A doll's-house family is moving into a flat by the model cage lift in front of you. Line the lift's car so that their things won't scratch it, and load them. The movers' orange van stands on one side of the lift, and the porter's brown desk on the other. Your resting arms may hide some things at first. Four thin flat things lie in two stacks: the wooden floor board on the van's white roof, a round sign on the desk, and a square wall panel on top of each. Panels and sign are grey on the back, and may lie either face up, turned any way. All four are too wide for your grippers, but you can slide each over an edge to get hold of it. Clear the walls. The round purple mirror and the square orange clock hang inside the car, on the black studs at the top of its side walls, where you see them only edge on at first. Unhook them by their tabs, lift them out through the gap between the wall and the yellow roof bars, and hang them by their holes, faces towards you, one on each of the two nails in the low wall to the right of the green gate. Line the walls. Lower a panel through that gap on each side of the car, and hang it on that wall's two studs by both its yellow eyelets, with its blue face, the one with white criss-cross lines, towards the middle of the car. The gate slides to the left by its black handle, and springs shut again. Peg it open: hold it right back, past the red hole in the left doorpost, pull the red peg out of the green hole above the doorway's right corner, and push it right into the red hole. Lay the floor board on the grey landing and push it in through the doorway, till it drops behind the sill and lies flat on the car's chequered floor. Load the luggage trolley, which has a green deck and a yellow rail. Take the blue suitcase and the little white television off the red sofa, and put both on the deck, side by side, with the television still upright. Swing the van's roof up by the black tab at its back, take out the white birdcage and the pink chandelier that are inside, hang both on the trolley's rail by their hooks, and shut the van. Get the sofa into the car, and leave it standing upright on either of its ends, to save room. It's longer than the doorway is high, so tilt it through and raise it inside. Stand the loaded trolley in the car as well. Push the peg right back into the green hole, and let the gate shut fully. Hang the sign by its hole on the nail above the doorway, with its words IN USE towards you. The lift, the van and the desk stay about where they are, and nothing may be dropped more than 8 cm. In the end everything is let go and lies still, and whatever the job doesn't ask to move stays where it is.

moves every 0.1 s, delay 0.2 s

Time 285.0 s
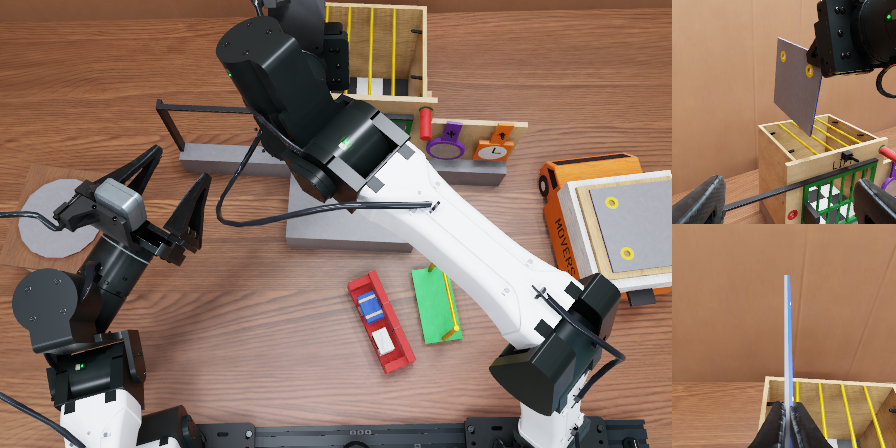C571 R489631360501529596600495500004 L457642317549489587587498451060

R505499499502503503497 L512515505498509499500
R505501499502503503497 L512514504498509499500
R506504498501503502497 L512513503499508499500
R507505498500503501497 L512513503499508499500
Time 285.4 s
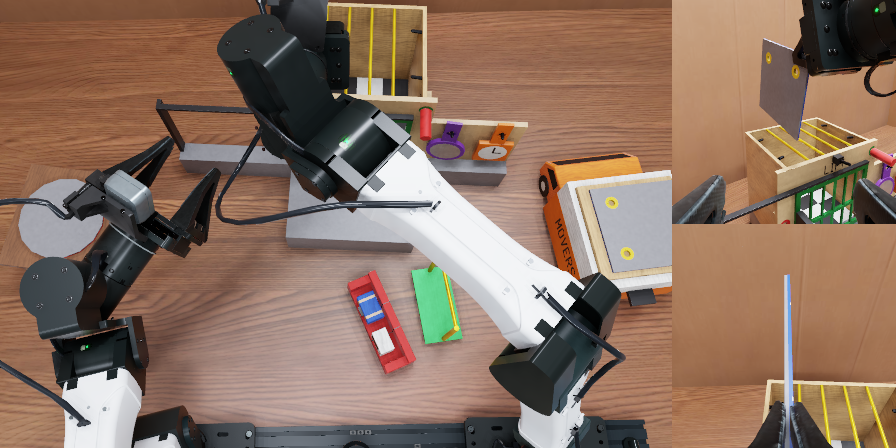C571 R489630360501528596600499499004 L460643319556486582583500444060

R507502498501503501497 L509513501498506499500
R507500498501503502497 L506514500496504499500
R507500497501503501497 L505512499496503499500
R507500497501503501497 L505511499497503499500
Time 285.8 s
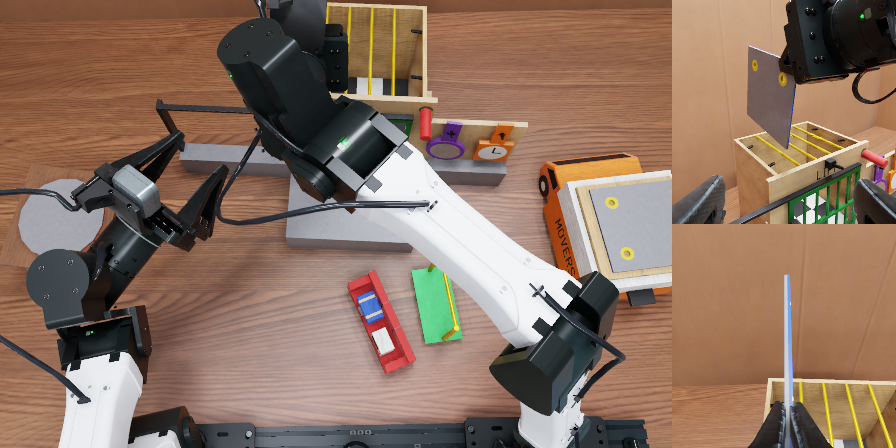C571 R489632360501529596600499499004 L462643321560484579580502440060

R507500497501503501497 L504511499497503499500
R507499497501503501497 L504511499497502499500
R507499497501503501497 L504511499496502500500
R507499497501503501497 L504511499497502500500
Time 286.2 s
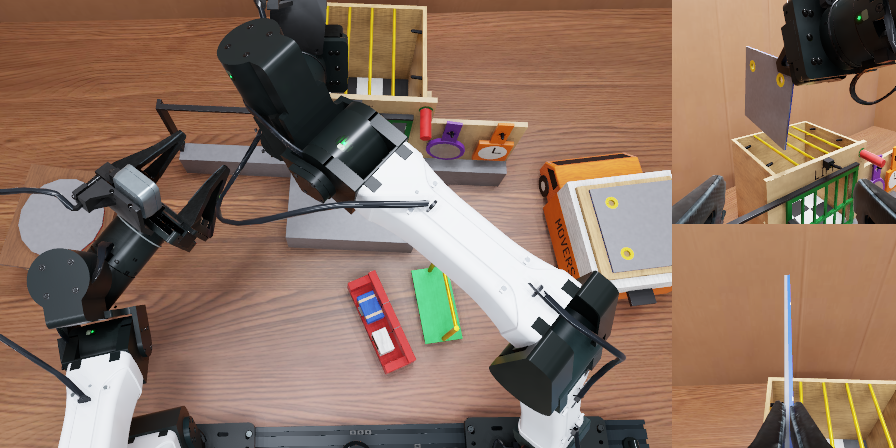C571 R489632360501529596600499499004 L462643321560484578579501439060

R507499497501503501497 L503510498497502500500
R507499497501503502497 L503508498
R507498497501503502497 L503508498
R507496497502503502497 L503508498
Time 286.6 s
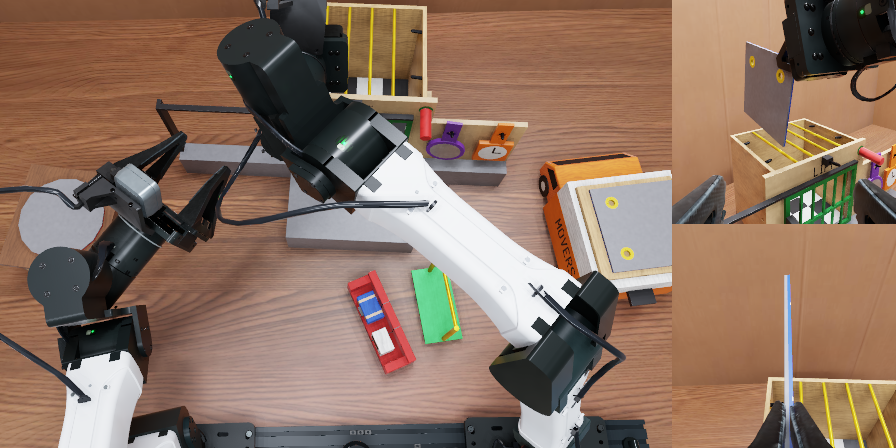C571 R489632360501529596600499499004 L462644321560485578579500439060

R507495497502503501497 L503508498
R507495497501503501497 L503508498
R508494497501503501497 L503508498
R507494497502502501497 L503507499
